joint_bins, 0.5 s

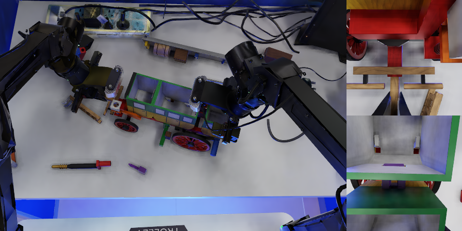R joints 22 91 73 -60 -11 -49, 290 -153 123, 8 25 -96, 95 -31 0, 70. L joints -13 124 97 -63 29 96, 382 129 47, -15 -47 -87, -95 31 0, 10. Camera -4 10 856, 38 -7 -92, -4 -100 6

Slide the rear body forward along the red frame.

136 135 135 129 130 136 85 128 128 128 128 128 128 0
